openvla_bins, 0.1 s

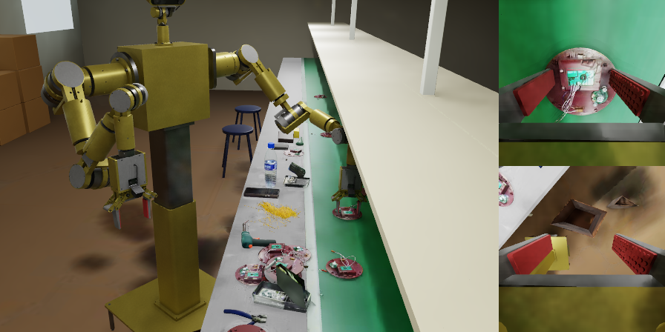R -327 159 1262, 0 94 33, -70 23 -67, 83. L 415 196 1892, -1 94 35, -100 -3 6, 76. Base. Camera 855, 0 -94 -34

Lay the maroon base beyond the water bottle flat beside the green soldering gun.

128 128 128 128 128 128 255 128 128 128 128 128 128 237 128 128 128
